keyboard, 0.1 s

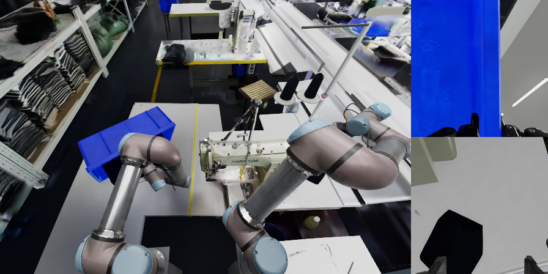R 671 812 620, -20 97 15, 16 -12 98, 88. L -450 829 656, -57 -44 69, 31 -90 -31, 20. Camera 1158, -1 77 64, 100 1 0

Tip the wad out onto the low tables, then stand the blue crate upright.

R> x1 L> a3 r4 w4 x20
